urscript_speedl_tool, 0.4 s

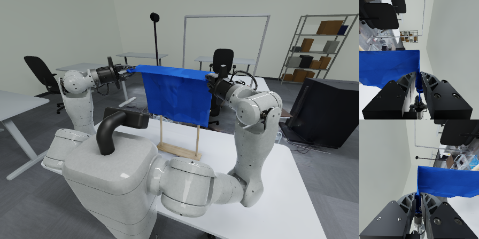R 106 174 586, -43 -6 90, 4 99 9, 9. L -226 176 738, 86 -8 50, -4 -99 -9, 9. Camera 773, 0 53 85, 100 0 0

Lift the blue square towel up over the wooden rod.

speedl(in_tool([-0.002, 0.060, -0.002, -0.05, 0.00, 0.06]), a=5) # right
rq_move(255) # right
speedl(in_tool([-0.002, -0.061, -0.003, 0.08, 0.01, -0.06]), a=5) # left
rq_move(255) # left
